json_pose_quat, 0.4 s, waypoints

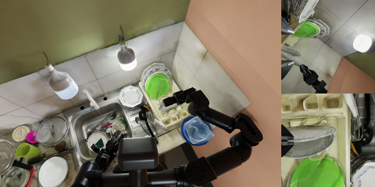R 460 -265 235, 29 11 -95, 90 31 31, 4. L 264 117 162, 77 -58 27, -61 -54 58, 48. Camera 15 -22 1194, 47 -1 -88, -5 -100 -2
{"right": {"position": [0.460, -0.265, 0.235], "rotation": [0.085, 0.572, 0.805, 0.130], "gripper": 0.004}, "left": {"position": [0.264, 0.117, 0.162], "rotation": [0.481, 0.606, 0.000, 0.633], "gripper": 0.048}}

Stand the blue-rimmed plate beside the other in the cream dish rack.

{"right": {"position": [0.454, -0.265, 0.218], "rotation": [0.084, 0.572, 0.806, 0.129], "gripper": 0.000}, "left": {"rotation": [0.481, 0.606, 0.000, 0.634], "gripper": 0.050}}
